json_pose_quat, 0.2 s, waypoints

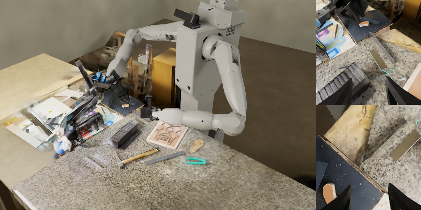R 413 -273 113, -39 31 -87, 56 83 5, 46. L 442 0 190, -16 -85 -50, -95 27 -17, 44. Camera 1234 1320 1295, -46 -68 -56, -83 56 0
{"right": {"position": [0.413, -0.273, 0.113], "rotation": [0.240, -0.278, -0.925, -0.097], "gripper": 0.046}, "left": {"position": [0.442, 0.000, 0.190], "rotation": [0.350, 0.487, -0.717, 0.356], "gripper": 0.044}}

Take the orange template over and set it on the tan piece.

{"right": {"position": [0.415, -0.323, 0.093], "rotation": [0.237, -0.147, -0.959, -0.045], "gripper": 0.047}, "left": {"position": [0.441, 0.000, 0.191], "rotation": [0.353, 0.489, -0.715, 0.355], "gripper": 0.045}}
